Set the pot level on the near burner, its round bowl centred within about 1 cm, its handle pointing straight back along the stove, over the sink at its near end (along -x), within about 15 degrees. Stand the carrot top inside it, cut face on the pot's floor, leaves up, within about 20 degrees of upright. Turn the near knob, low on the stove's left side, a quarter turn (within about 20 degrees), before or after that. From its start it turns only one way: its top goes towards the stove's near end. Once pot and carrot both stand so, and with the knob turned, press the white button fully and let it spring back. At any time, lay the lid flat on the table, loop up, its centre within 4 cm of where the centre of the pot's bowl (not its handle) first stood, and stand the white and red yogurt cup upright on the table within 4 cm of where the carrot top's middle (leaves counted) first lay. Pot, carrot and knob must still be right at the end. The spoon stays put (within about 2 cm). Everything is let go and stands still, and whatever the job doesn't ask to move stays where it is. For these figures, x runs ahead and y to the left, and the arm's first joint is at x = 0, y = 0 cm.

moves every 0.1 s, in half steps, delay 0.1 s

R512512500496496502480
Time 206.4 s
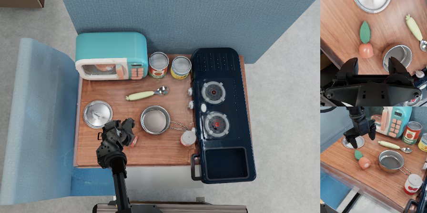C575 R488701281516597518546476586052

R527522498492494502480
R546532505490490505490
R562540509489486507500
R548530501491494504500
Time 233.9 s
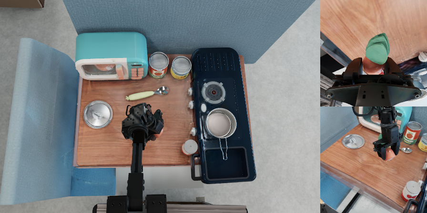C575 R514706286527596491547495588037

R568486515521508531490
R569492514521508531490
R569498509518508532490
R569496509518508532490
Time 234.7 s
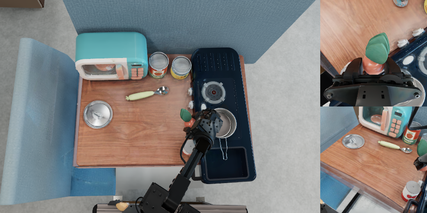C575 R540704291480596517555496583037

R568494511518506532490
R568494511520506533490
R568496511520506533490
R542500504512504519490
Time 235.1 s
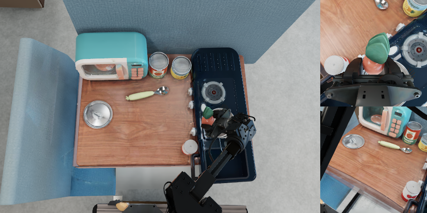C575 R553703293459586531559499581037

R532508505509502512490
R533508508512500519490
R521508508509500512490
R510522499
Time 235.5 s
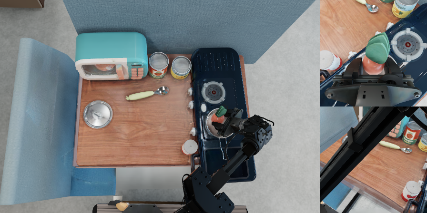C575 R559705294452580535561501579037

R497524501502498504490
R492522502
R491522504
R492516505
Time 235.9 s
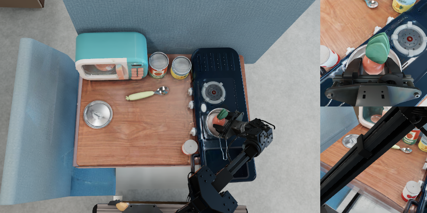C575 R560709294451580536560501580037

R494512506
R493514503
R492516502
R492514502
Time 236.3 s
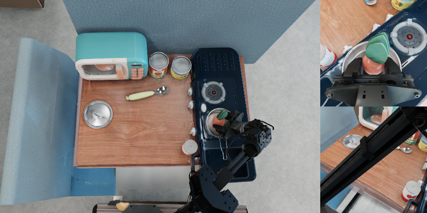C575 R560711294452580537560500580037

R492508502
R491502504
R491502504
R493502503
R493502503
R492502502
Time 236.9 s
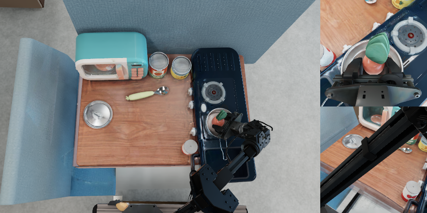C575 R560712294452579537561500580037

R493502503
R497502501
R496500500
R496500502
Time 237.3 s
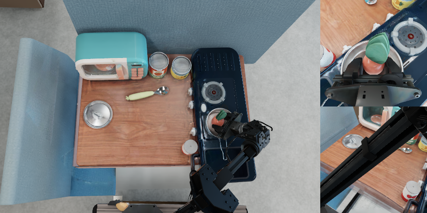C575 R560712294451579537560500580037

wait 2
R497502501499498502516
R500502500499498502516
R500500500498500499513
hold
R503498499
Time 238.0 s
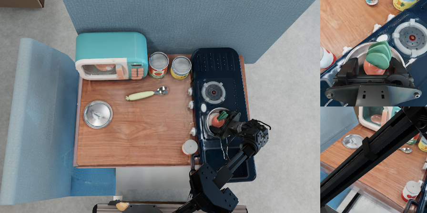C575 R559713295451579537560500580051

hold
R503496499
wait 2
R518478490501502498500
R535458481500504496500
R544442473
R554428465500504496500
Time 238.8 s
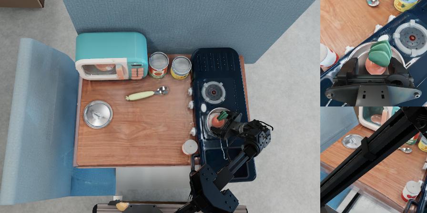C575 R562708292450579536559501581051

R530422474498494487500
R502420485495486481500
R476420486496478476500
R461424483493472473500
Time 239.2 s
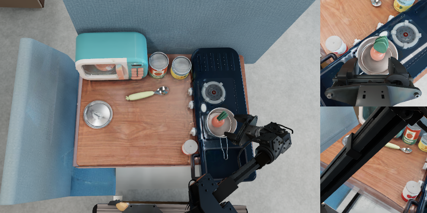C575 R565693287457585530553497585051

R449436481493472473500
R442454477492474474500
R460476485496482484500
R458494484498484485500
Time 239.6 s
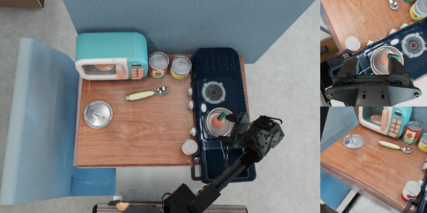C575 R555682283467592519537494593051

R446510474494480480500
R450508479494482482500
R457520486495480481500
R462544482493478477500
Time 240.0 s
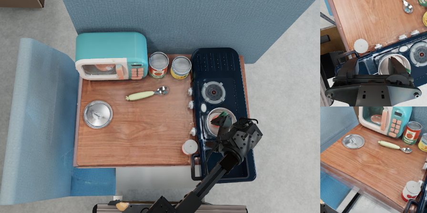C575 R546686279478597512526494596051

R469534486495482485500
R476540490496482488500
R483554490493482484500
R478560489491484488500
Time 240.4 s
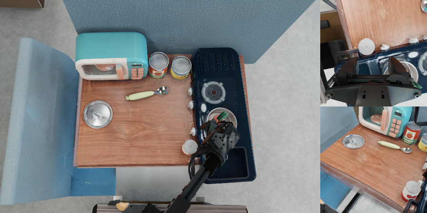C575 R542696276489599505514496599051

R484536495495488492500
R490530494494492494500
R493534496495494492500
R491536495496494495500
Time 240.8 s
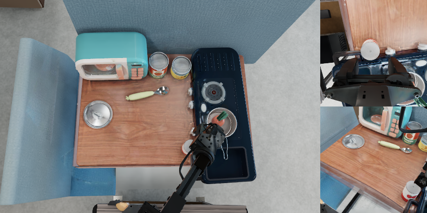C575 R539703275495600503506498600051

R493530496498494496500
R495524497498496496500
R495520497498496496500
R495518497
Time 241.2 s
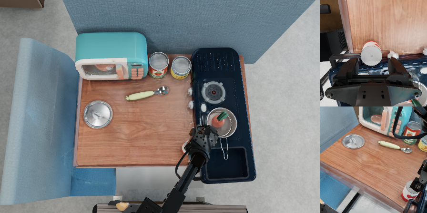C575 R538707275498600502503498600051

R495516497497498498500
R498518496
R497516498498498496500
R498510499
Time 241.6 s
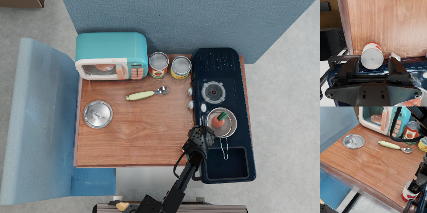C575 R538710275500600501502499600051

R497506498
R499504497
hold
hold
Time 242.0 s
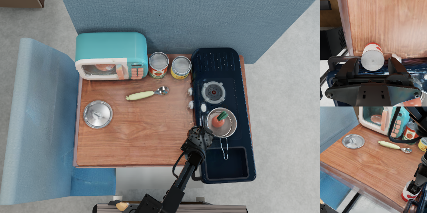C575 R538711274501600500501500600051

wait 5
R496508502501502503500
R496518502
R497524501
R498522499
R497516501
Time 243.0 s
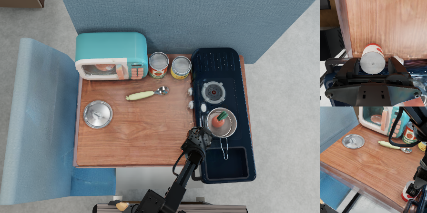C575 R538715274501600500501500600051

R496516500500498500500
R498516499
R496516500
R497514501
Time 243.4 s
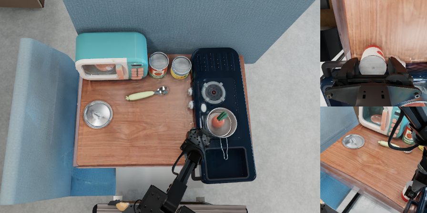C575 R538718274501600500501500600051

R498506499
hold
hold
hold
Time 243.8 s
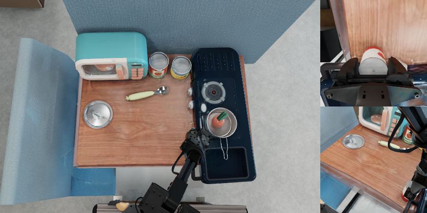C575 R538719274501600500501500600051

R499500502501498503460
R499500502499498502460
R500500500500500500460
R501500503500500500460
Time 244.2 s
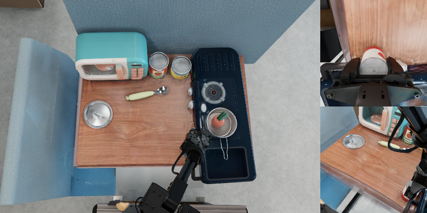C575 R538719274501600500501500600044

R500500500500500500460
R500478504
R502456508502500497490
R477464507
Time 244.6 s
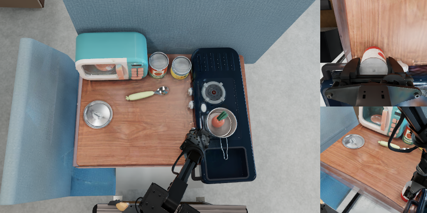C575 R537717273499600498501502600044

R449480507502500497490
R431492510
R427496512
R426496514
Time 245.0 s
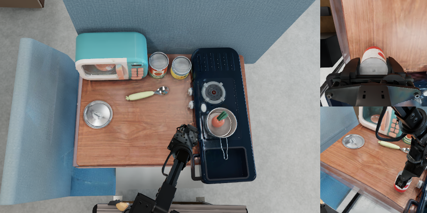C575 R525714277500600500503500600044

R454496510
R455496508
R442496512
R427496512
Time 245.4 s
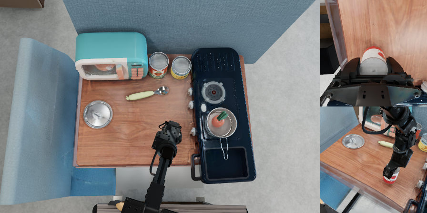C575 R514714278500600499503501600044

R448496508504494498490
R452498511
R441498513
R427498517
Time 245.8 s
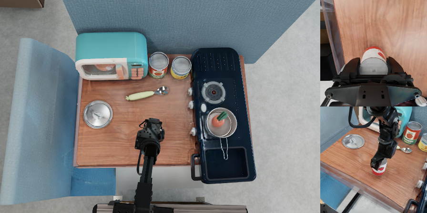C575 R502714280500600499503501600044

R450498514
R458498512
R458500512
R456498511
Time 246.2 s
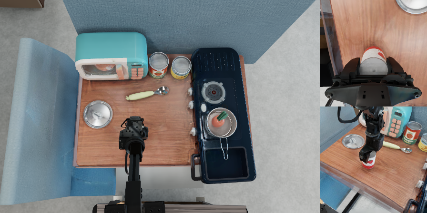C575 R492715281500600500502500600044

R463498511
R474498508
R482506506
R490510505
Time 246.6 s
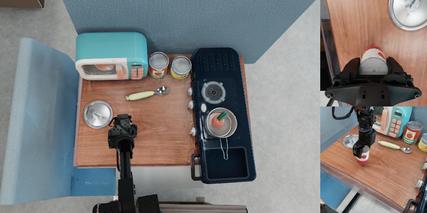C575 R486715282500600500501500600044

R492512505
R493510508
R493510508
R493510508
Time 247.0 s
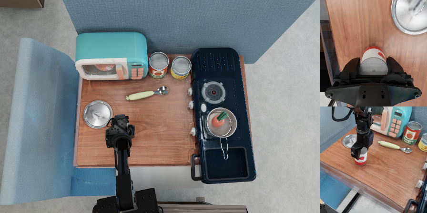C575 R485718282500600498501502600044

R496506507
R497502505
R499500506
R499498506
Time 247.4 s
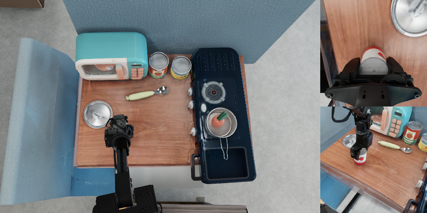C575 R484719283501600499501501600044

R499498506
R500500504
hold
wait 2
R499500502500500500514
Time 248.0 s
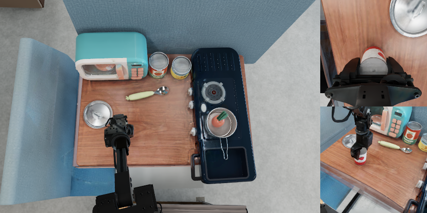C575 R484719283501600499501501600044

R500500500500500500509
R500500500500500500507
hold
hold
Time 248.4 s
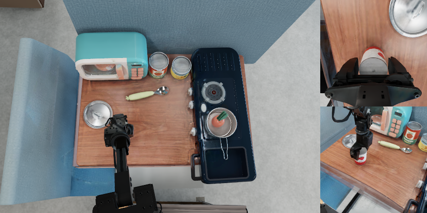C575 R484719283501600499501501600051

hold
R500482500
R498464499
R496450502
R494442506503502502500
R482466517502510501500
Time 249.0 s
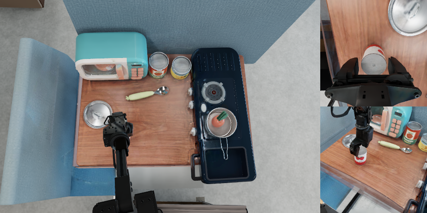C575 R484712283501600499501501600051

R470492526500518500500
R453506535500522500500
R446514540498526499500
R459510529500516500500
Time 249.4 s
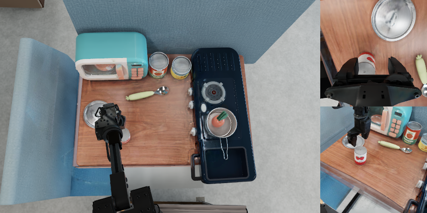C575 R475711291500600500520500598051

R461512530500516500500
R458512535498524499500
R461512530498518499500
R468512523500514500500
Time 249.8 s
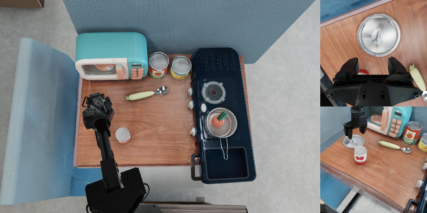C575 R467713298500600501533499594051

R473512521500514500500
R478510517498512499500
R481510512498510499500
R489506507
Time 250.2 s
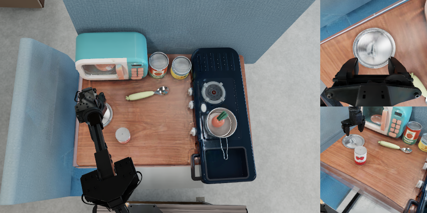C575 R463715302500600501543499590051

R495510501
R497512501498502499500
R496514502
R496514502500502500500
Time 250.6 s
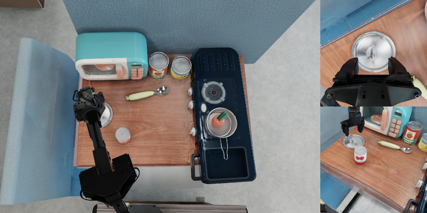C575 R462717302501600500544500590051

R497514501
R497510501
hold
hold
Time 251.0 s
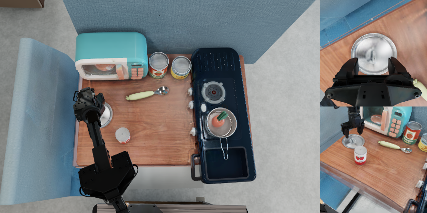C575 R462719302501600499545500590051

hold
hold
R501510498500500500469
R504520493498500499469
R504518493497500498482
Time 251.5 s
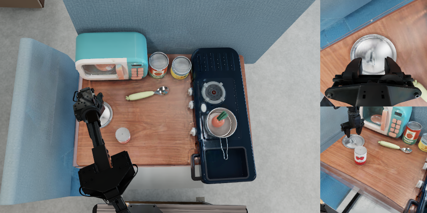C575 R461720303500600501545499590023

R505516496
R505516499500502500500
R505518499
R507516500
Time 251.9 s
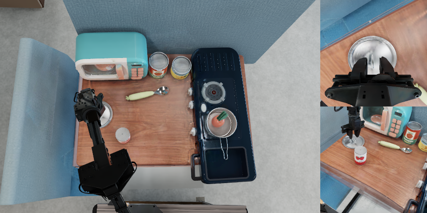C575 R461722303500600502545498589020

R509518496
R509520496498502499500
R508514495
R507508497
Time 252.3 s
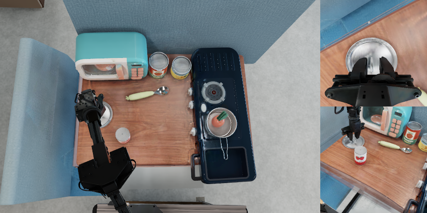C575 R461725303500600502545498589020

R507502497
R507502497
R505502496
R505502496
R504502498
hold
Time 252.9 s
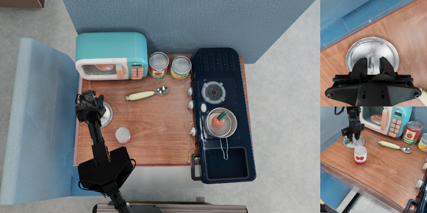C575 R461726303501600501545499589020

hold
R503502499500502500480
R503502499500502500480
R502500501500500500493
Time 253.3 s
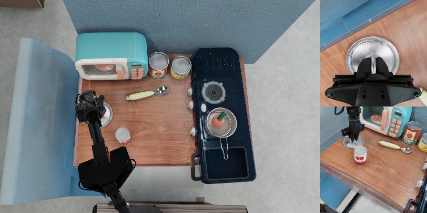C575 R462726303501600501545499589003

hold
hold
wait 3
R497474505502500501498
R494450510503500502498
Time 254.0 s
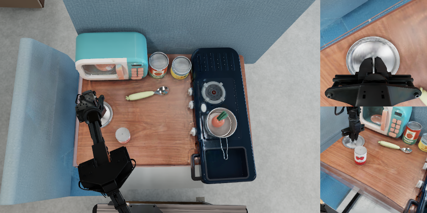C575 R462726302501600500545499589003

R506448506
R516450500501498503498
R540464508
R560476520
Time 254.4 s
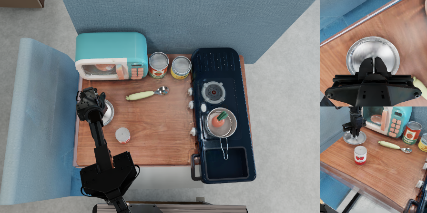C575 R466718303501600501544499590003

R553484516
R554488511
R559490510
R562492509503500502498
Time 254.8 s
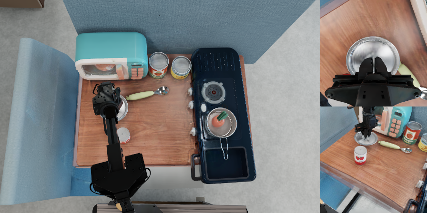C575 R478717307501600501544499590003

R568494496
R568494485
R560492482
R560492478
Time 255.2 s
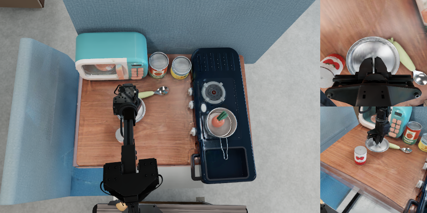C575 R493717304502600500545499590003

R561496472
R557496471
R548506478
R536514482501502503498
